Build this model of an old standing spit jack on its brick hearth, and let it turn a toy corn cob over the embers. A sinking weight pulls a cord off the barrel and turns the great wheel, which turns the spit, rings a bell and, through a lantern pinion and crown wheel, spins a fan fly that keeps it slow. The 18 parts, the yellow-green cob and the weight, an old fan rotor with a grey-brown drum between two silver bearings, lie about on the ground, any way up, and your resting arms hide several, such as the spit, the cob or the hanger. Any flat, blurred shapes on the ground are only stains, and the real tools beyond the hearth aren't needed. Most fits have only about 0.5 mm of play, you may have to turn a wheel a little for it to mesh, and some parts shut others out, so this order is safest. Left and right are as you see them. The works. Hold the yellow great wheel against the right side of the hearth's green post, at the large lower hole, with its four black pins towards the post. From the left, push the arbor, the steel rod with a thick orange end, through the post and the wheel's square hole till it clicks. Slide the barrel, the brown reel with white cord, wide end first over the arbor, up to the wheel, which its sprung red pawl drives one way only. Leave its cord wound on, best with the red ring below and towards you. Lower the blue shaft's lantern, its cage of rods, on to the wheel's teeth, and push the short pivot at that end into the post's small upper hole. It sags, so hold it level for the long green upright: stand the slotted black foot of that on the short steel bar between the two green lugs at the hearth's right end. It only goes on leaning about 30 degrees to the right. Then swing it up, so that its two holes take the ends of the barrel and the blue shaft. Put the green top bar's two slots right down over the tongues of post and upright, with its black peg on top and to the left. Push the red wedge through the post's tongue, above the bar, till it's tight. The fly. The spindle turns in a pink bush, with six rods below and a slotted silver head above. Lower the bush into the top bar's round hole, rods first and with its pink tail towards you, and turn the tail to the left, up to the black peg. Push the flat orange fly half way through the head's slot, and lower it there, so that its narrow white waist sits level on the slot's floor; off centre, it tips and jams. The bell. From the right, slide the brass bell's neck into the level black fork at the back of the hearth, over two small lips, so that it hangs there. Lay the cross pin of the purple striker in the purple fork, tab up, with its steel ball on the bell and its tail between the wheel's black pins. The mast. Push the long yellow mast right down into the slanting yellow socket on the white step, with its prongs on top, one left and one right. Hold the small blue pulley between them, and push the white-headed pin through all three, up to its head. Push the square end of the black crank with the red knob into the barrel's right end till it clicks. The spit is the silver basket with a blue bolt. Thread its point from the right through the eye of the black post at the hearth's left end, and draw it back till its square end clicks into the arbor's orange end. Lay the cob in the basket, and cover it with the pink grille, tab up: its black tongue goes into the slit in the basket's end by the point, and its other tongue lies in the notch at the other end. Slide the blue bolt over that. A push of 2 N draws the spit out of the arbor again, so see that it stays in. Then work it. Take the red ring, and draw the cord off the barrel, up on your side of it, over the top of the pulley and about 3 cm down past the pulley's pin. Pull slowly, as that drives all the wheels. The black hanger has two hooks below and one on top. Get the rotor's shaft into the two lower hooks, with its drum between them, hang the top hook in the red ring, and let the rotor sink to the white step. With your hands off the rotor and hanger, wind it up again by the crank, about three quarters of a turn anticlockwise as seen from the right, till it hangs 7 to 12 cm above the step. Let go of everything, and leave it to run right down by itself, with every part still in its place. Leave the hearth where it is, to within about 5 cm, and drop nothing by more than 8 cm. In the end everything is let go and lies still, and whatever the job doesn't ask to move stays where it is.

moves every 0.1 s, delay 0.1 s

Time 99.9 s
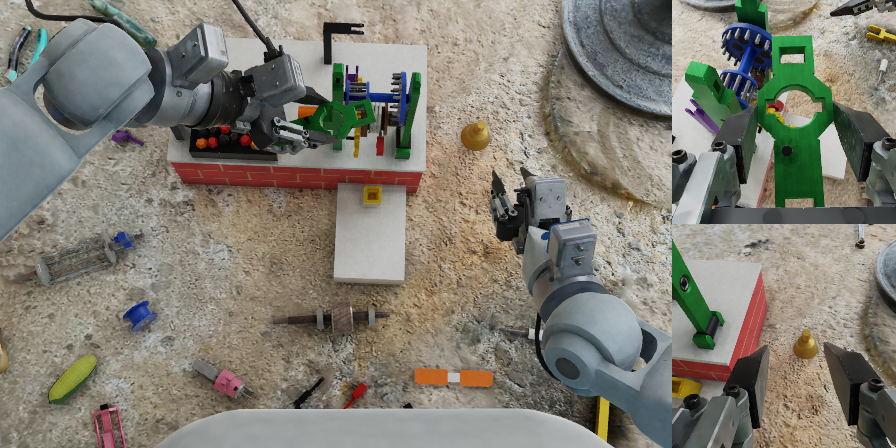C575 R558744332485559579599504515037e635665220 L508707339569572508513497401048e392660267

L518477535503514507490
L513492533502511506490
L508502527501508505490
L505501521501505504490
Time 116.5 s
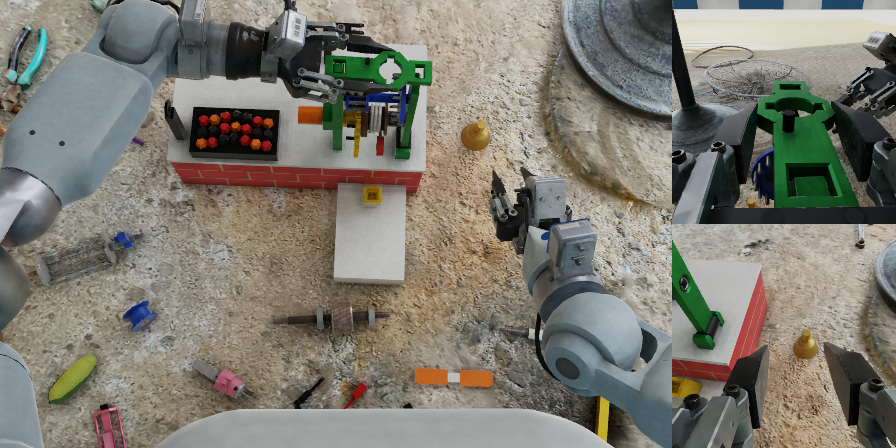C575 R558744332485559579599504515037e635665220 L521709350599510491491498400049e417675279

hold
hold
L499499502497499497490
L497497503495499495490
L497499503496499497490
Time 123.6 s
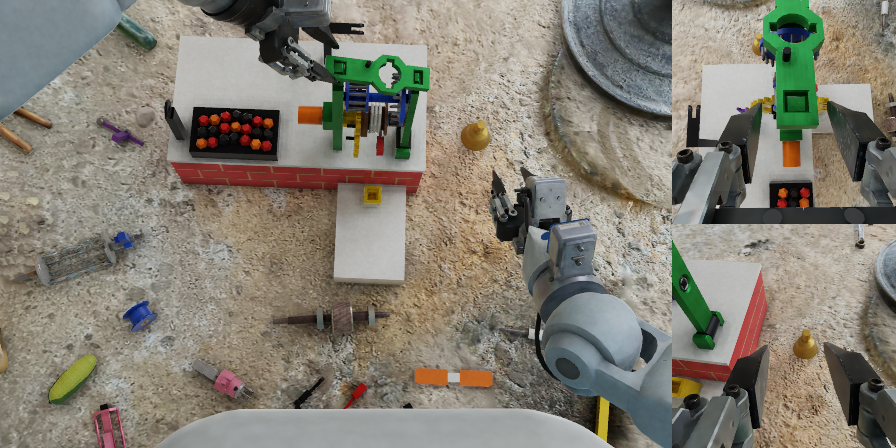C575 R558744332485559579599504515037e635665220 L505710351555583498496500400044e401638288

L504507500e503497503
L504507500e503496503
L502504501
hold
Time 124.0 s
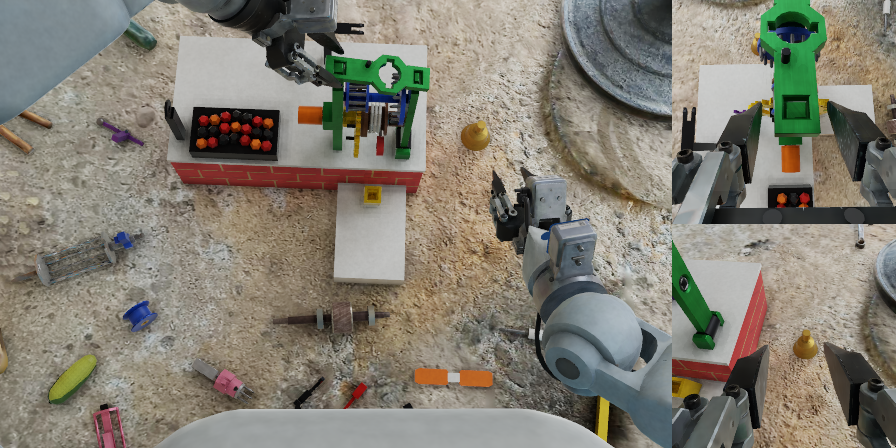C575 R558744332485559579599504515037e635665220 L507713351555584498496500400044e401638288

L500499502
L500499502500500500460
L500499502500500500460
L500499501500500500467
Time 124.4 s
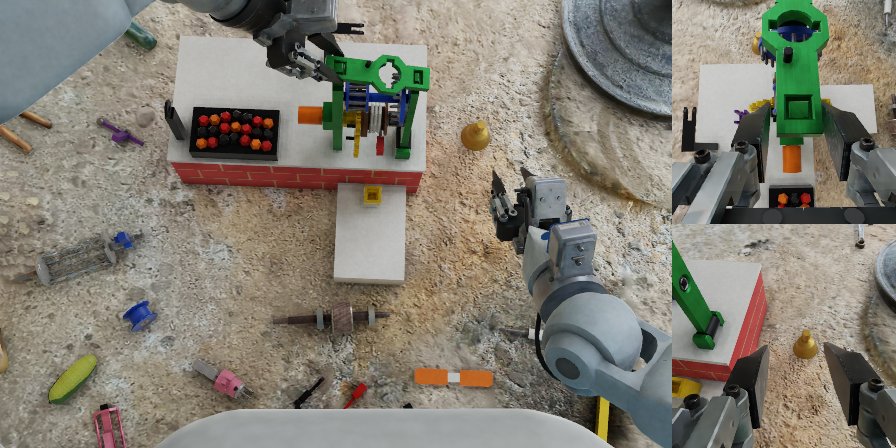C575 R558744332485559579599504515037e635665220 L507713351555584497496499400028e401638288

L500499502501500500472
L500499502501500500472
L500499502501500500472
L500499502
L500499502
L500499502
L500499502
L500499502
L500499502
L500499502
L500499502
L500501502501500497490
L500503502500500494490
L499505502500499493490
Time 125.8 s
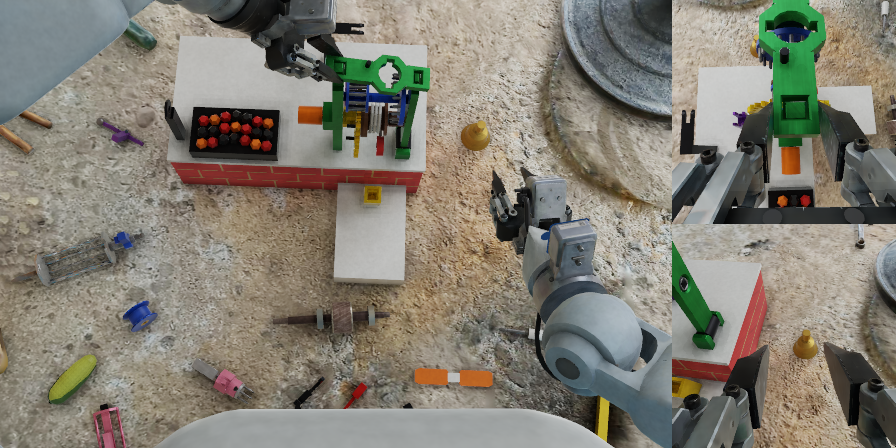C575 R558744332485559579599504515037e635665220 L507712351558581497495500400028e401639287

L499507502500499493490
L499509502500499494490
L499509502499499494490
L499510502499499494490
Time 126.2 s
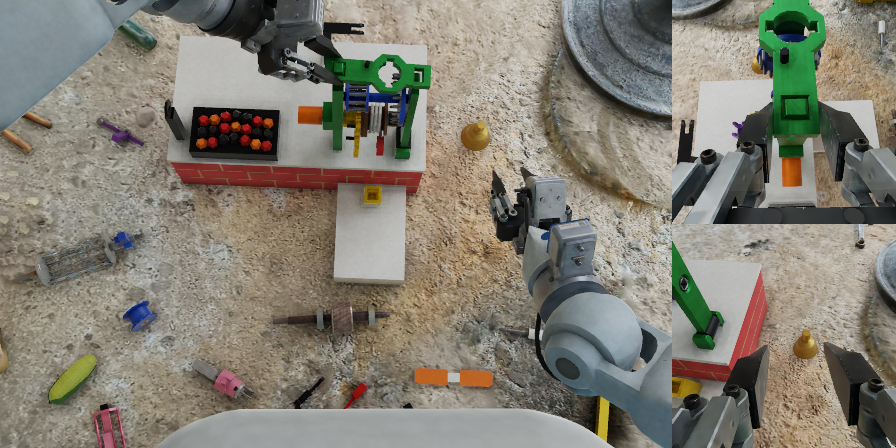C575 R558744332485559579599504515037e635665220 L506714351566575497495500400028e399643285

L499510502500499495490
L498507502500499497490
L499506502
L499506502
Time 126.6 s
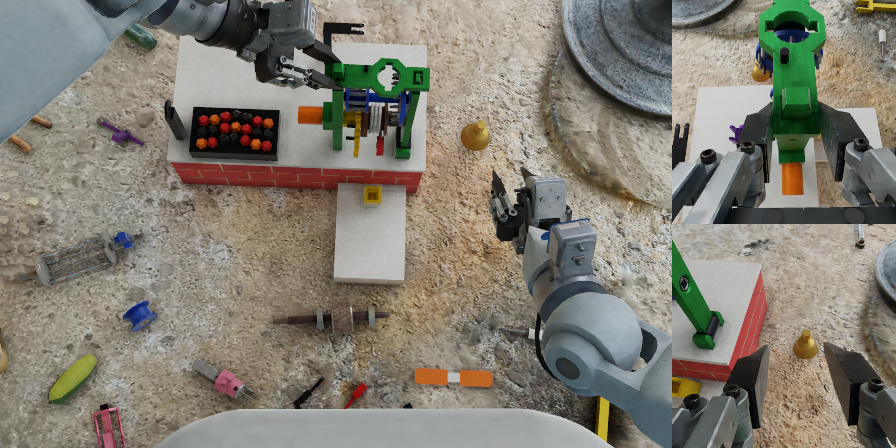C575 R558744332485559579599504515037e635665220 L506717351569572497495500400028e399645284

L499506502500499501490
L498504502
L498503502
L499503502
L499503502
L498503502
L498503502
L499503502
L499503502
L499501501
L499499500
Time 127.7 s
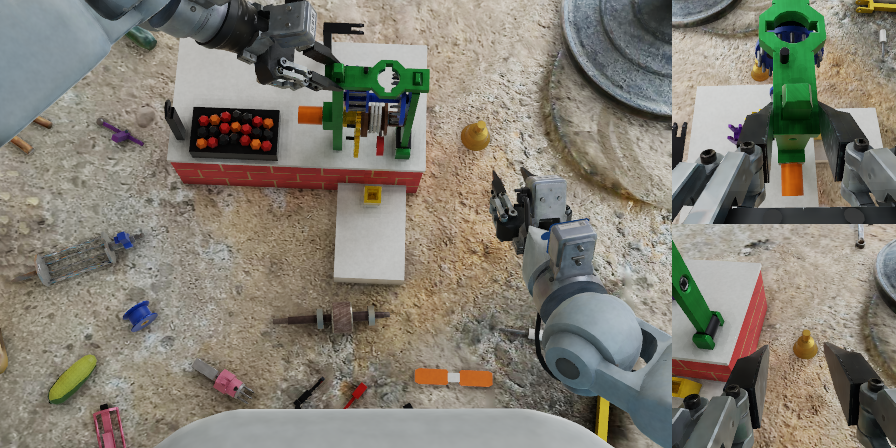C575 R558744332485559579599504515037e635665220 L506718351569572497495500400028e399646284

L499500500500500500514
L499500500500500500512
L499500500500500500510
hold
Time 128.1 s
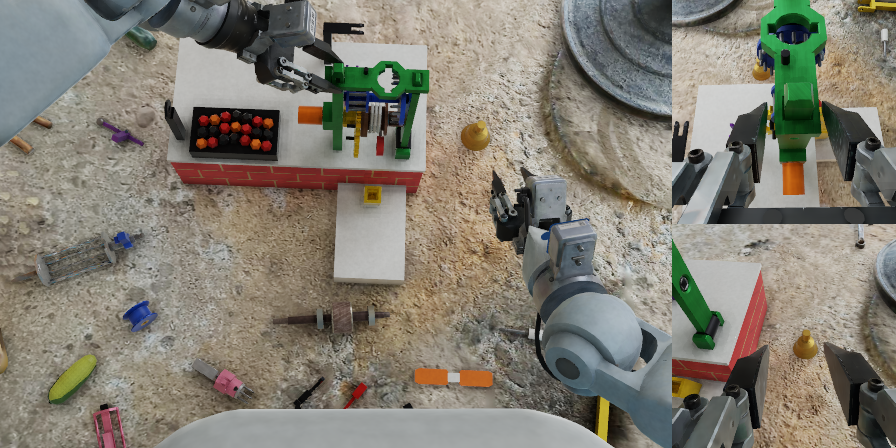C575 R558744332485559579599504515037e635665220 L506718351569572497496501400038e399646284

hold
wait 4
L495494500
L489488500
L481475503
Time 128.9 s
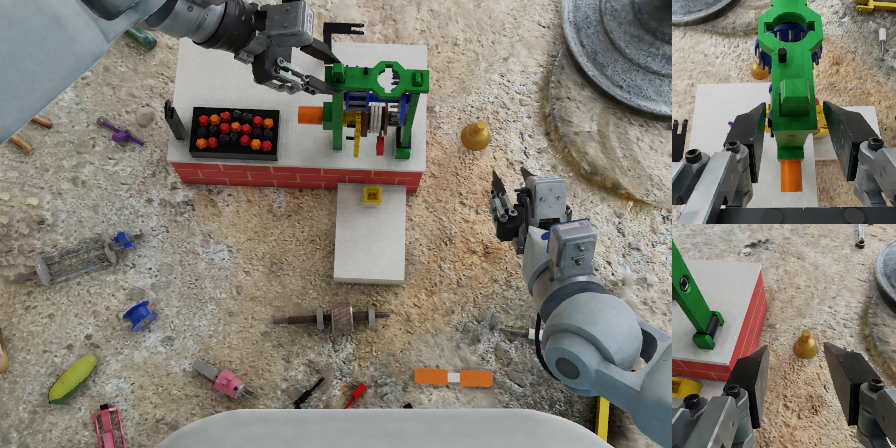C575 R558744332485559579599504515037e635665220 L503715351569573497495500400039e397644282

L478465502
L486475503
L497490502
L502500498
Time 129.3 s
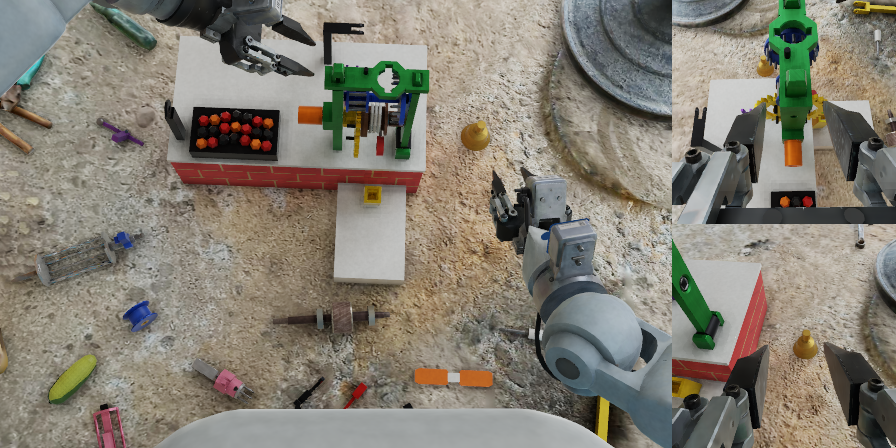C575 R558744332485559579599504515037e636664220 L498707351569572498496501400039e393641280

L501501498
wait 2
R494506492499492498526 L493507495500492499500
R488511485499485496526 L486513491500485498500
R488515480498482495520 L481517484500483498500
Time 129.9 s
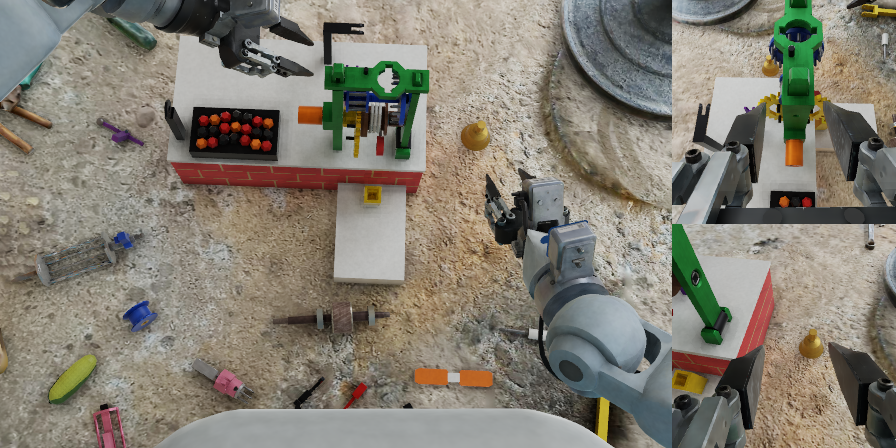C575 R555745329478560577597502526057e637662220 L495710351569572506508501400039e389641275

R488516480498482496506 L485515483501483498500
R489515481498482495500 L485514483501483498500
R488514482499482495500 L486515482500483498500
R488514482499482496500 L485515483500483498500
